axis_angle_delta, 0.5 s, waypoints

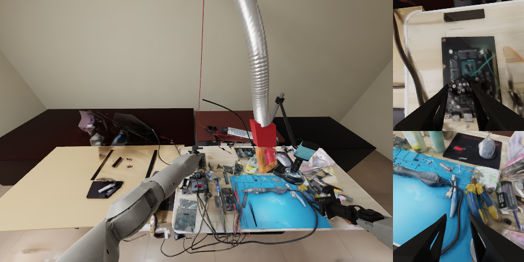R 460 -591 65, 67 21 -72, 31 -95 1, 46. L 773 55 17, 48 -3 -88, -8 -100 -1, 45. Base. Camera 152 63 812, 78 -2 -63, -2 -100 1

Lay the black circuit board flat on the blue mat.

right position: 0.1 0.1 0.1; rotation: -0.40 -0.92 -0.05 0.7; gripper: 4.7
left position: -0.4 -1.2 0.8; rotation: 0.73 -0.55 -0.40 0.4; gripper: 0.0
base: 0.0 0.0 0.0
